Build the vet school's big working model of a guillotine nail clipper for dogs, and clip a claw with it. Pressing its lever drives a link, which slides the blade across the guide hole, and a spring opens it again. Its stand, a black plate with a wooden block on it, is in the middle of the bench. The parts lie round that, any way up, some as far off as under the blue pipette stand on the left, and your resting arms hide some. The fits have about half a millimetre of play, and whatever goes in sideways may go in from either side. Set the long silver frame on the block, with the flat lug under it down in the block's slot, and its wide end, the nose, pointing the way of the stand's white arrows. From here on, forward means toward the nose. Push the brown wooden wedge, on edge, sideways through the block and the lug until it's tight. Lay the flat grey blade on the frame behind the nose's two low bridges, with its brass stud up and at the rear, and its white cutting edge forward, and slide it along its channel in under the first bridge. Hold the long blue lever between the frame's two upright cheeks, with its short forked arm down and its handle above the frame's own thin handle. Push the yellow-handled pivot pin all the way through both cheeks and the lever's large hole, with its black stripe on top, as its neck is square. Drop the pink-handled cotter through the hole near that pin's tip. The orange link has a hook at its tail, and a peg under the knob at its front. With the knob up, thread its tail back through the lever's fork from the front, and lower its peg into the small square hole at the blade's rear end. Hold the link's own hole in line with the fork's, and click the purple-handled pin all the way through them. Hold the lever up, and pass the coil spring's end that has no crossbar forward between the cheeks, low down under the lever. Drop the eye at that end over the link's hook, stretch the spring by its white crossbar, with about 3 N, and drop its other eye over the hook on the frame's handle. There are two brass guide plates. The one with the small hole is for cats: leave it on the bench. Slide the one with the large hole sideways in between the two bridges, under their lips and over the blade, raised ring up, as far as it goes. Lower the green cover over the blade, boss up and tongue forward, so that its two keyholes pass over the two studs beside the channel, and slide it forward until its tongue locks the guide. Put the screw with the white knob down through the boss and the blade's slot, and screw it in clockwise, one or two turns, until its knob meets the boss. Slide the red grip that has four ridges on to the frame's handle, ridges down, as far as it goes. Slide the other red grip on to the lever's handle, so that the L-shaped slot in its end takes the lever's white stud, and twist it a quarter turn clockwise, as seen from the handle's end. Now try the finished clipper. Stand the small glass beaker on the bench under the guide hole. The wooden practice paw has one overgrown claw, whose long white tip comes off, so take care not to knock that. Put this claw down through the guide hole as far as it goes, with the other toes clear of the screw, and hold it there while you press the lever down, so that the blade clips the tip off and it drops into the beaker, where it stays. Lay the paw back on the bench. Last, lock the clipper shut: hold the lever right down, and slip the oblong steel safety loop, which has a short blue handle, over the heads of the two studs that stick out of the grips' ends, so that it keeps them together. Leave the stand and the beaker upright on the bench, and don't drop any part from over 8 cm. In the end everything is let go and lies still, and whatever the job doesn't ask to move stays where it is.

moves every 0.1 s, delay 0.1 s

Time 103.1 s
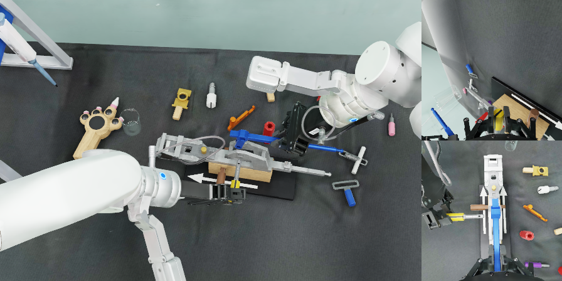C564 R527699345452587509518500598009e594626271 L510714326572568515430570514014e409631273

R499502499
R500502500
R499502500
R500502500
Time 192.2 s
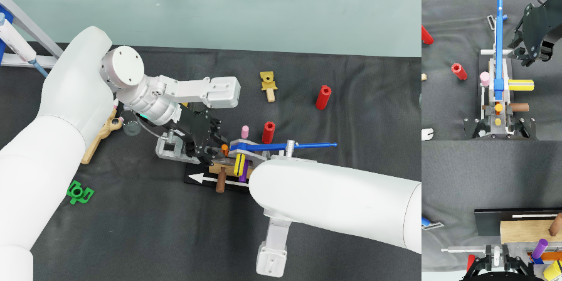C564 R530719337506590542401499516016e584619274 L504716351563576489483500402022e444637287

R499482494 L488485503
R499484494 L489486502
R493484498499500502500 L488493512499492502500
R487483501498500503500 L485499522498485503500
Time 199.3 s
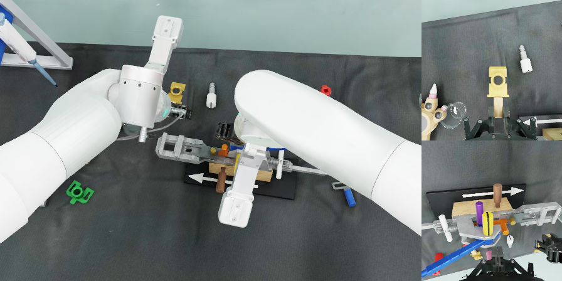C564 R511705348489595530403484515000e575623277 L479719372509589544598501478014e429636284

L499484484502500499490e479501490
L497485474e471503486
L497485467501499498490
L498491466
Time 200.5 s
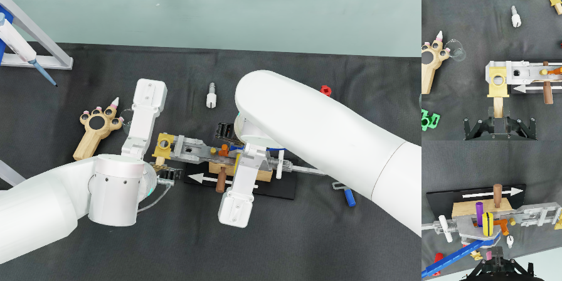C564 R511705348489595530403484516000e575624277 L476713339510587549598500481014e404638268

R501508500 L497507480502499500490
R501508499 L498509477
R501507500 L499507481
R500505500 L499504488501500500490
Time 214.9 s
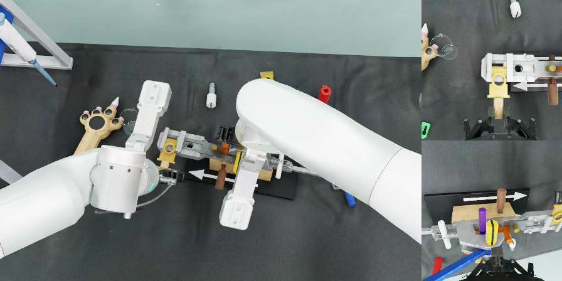C564 R511709349489594531403483516000e576628277 L477721342512590543597498478014e407640271

R499504497
R499504497 L500500500
R500504497 L501501501
R500504497
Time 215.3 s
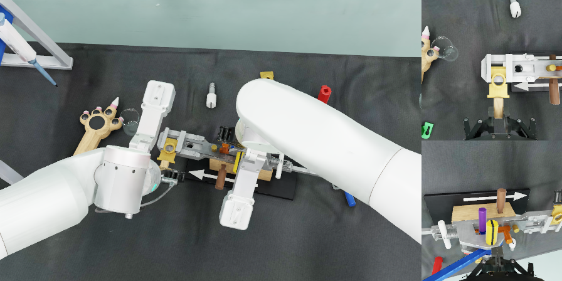C564 R511709349489594531403483516000e576628277 L477721342510590543597500477014e408640272

R499504497 L501500501
R499504497
R500504497 L501500501
R500504497 L501501501
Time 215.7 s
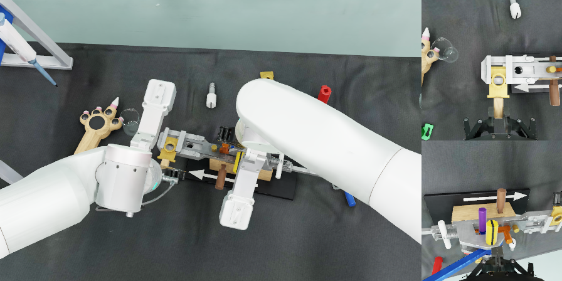C564 R511709349489594531403483516000e576628277 L477721342510590543597500477014e408640272

R499504497 L500501501
R499504497 L500500501
R500504497 L501500502
R500504497 L501500503
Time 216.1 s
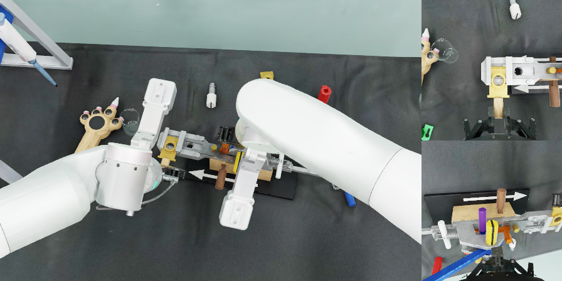C564 R511709349489594531403483516000e576628277 L478721343510590543597500476014e409640272

R499504497 L501500503e501505500
R499504497 L501500503e501505500
R500504497 L501501503
R500504497 L501501503
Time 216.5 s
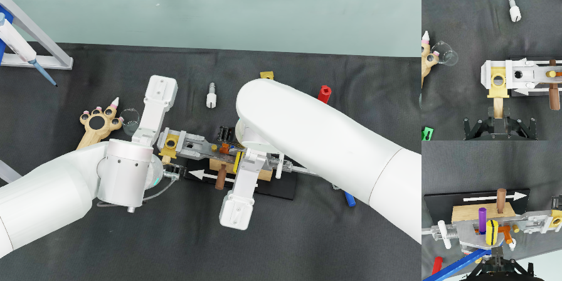C564 R511709349489594531403483516000e576628277 L478721344510590543597500476014e409641273

R499504497 L501501503
R499504497 L501501503
R500504497 L501500503
R500504497 L501500503
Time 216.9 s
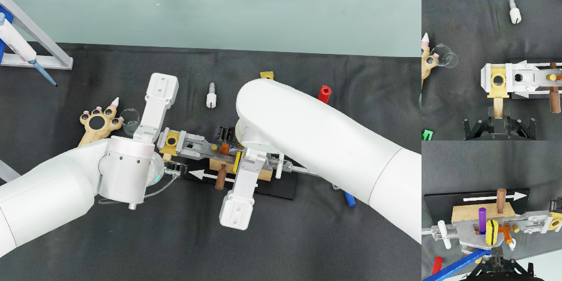C564 R511709349489594531403483516000e576628277 L478721345510590543597500477014e410641273

R499504497 L501500503
R499504497 L501500503
R500504497 L501500502
R500504497 L500500501
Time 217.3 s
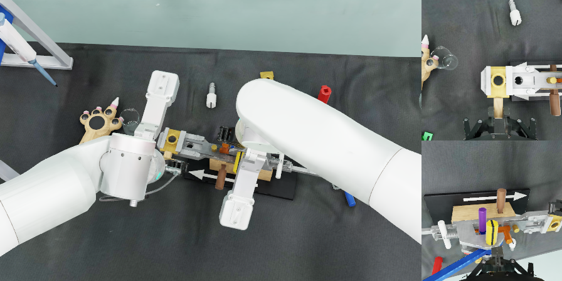C564 R511709349489594531403483516000e576628277 L479721346510590543597500477014e411641274

R499504497 L500500502
R499504497
R500504497 L500500500
R500504497
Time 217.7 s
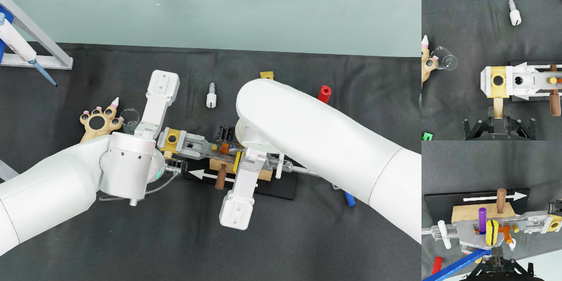C564 R511709349489594531403483516000e576628277 L479721347510590543597500476014e411641274

R499504497
R499504497
R500504497 L500500500500500500516
R499504497 L500500500500500500516
R499504497 L500500500500500500511
R500504497
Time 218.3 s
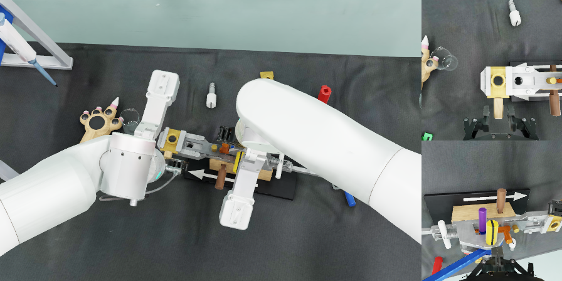C564 R511709349489594531403483516000e576628277 L479721347510590543597500476029e411641274

R499504497
R499504497
R500504497
R499502497 L500497498
R499499497 L499494497
R500493497 L499488495
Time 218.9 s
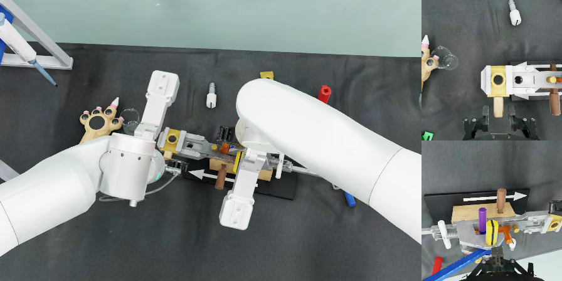C564 R511709349489594531403483516000e576628277 L478721346510590543597501476030e411641273

R499487498 L499483493
R499477501 L499483493
R499472501 L499484494
R499481502 L485488494498503501500
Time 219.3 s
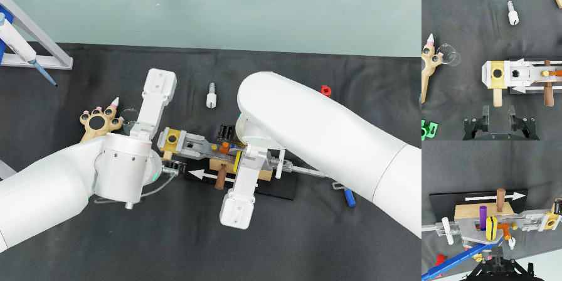C564 R512705347489595529403484516000e576626277 L478715343510590543597500477030e408639272

R498491502 L471490494497505501500
R499497501 L467491497497504501500e481498482
R499497501 L467496495497505502500e483500482
R499497501 L467501493497506501500
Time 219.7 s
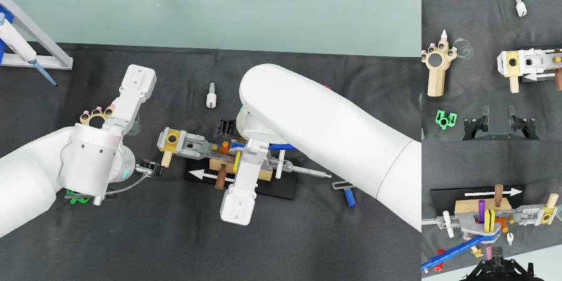C564 R512702348489595530403484516000e577624276 L466711341511592538595502468030e401636266

R499497501 L463503492496505501500
R499497501 L476501496497503501500
L477505497498503501500
L473509494497505501500
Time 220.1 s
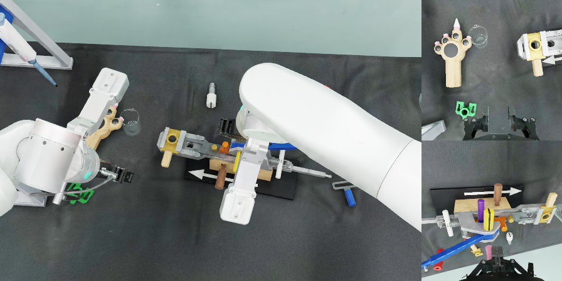C564 R511701348489595530403484516000e576624276 L455712339512593534593502462030e396636260

Re500494499 L463513492496504502500
Re500494499 L477509495497502501500
L480511494497502501500e497493496
L480513494497504501500e497492496
